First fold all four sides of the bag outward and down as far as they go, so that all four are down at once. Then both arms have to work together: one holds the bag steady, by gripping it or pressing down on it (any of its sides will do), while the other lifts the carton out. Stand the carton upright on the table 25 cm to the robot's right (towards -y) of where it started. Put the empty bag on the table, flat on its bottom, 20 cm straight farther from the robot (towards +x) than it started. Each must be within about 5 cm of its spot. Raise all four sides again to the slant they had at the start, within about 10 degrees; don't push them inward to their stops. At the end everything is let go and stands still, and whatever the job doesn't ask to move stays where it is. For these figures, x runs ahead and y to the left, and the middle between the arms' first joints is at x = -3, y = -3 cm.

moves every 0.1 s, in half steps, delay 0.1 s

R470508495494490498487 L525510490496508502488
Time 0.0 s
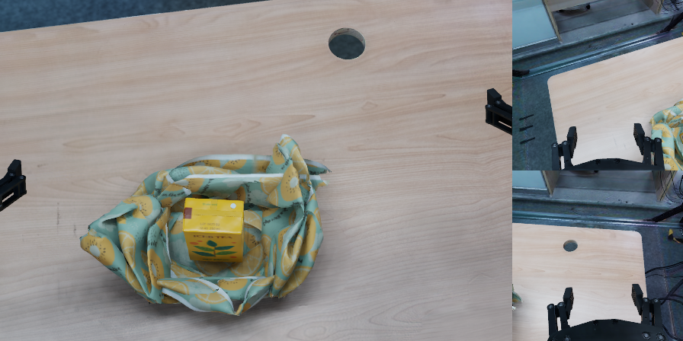C567 R569677345479556580596497527071e607671223 L433680325510558581599502486071e455674206

R442518493491480493487 L550520480492516503488
R440516495491478493491 L552522478492516503492
R440516495491478493486 L552522476492518503486
R434518494491476493488 L556524475492520503488
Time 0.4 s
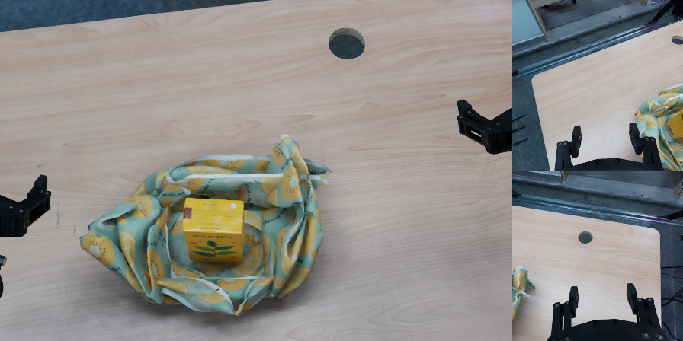C567 R559680344472561574592496539057e609670229 L441683322517561577597502477058e454673202

R440516495490480495492e520488550 L550522478494516503492
R442516495491480493486e525482558 L550522478492516503486
R438518495491476491487 L558524475492520503487
R444516495491478493491 L550520478492518503492
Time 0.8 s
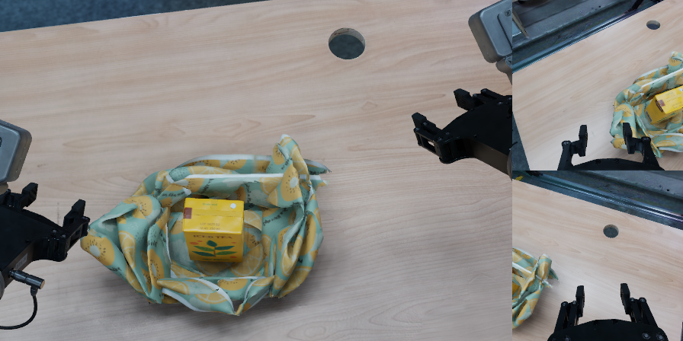C567 R546684342463568564584496553041e613667239 L452688317525566571593503464041e452672199

R446516497491480491486e526466572 L550522478492516503486
R438518495491478491487 L556522477492518503488e493496491
R448514498493480491491 L552522476492518501492
R444514495491478493486e502464570 L550520478492518503486
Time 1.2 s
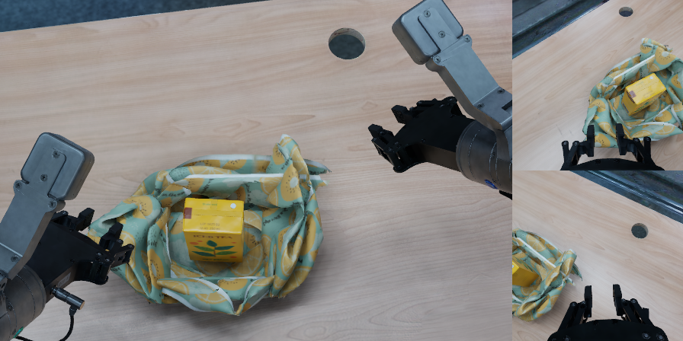C567 R533687340457574552575497566025e616661253 L463692313532570563588502453026e450671197

R444516497491478491488 L552522476492518503487
R448514500493480491492 L550520478494516503491
R470506501496490496500 L527512488496508502500
R476506500498492498487 L523508490496508502488
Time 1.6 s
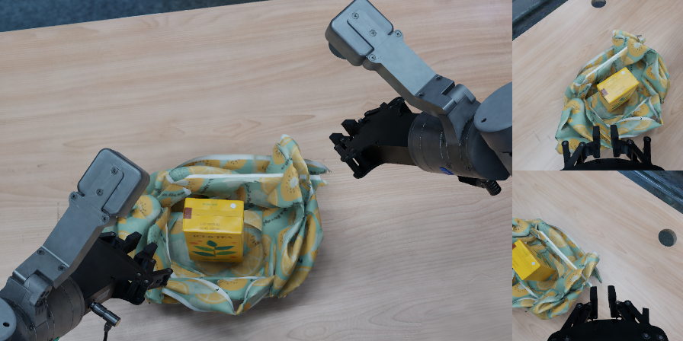C567 R523690339455579541565498576013e615655265 L473696309538574556583501444013e448670196

R472510496496490498487e499470538 L523510488496508502488
R470508497494490496494e500464542 L523510490498508502495
R484504505499492494500 L519506492498508502500
R486502503498494498500 L517506493498506502500e484494503
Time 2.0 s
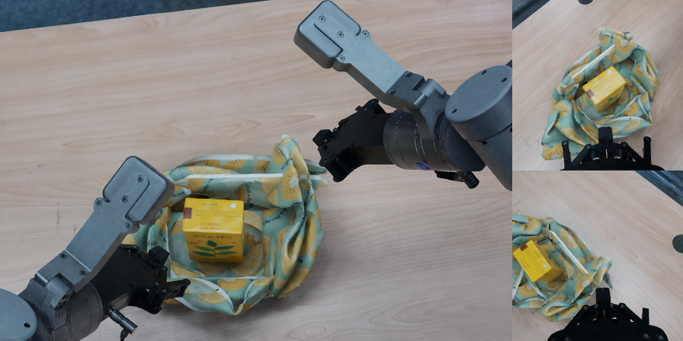C567 R518692338454581536560499580000e614651272 L477698307540575553580500439000e447669197

R484504499498494500500 L512504495498504502500
R486504501498494498500e502470526 L513504493498504502500
R486504499e503464530 L512502495498504500500
R492502505500496496500 L512504495498504500500
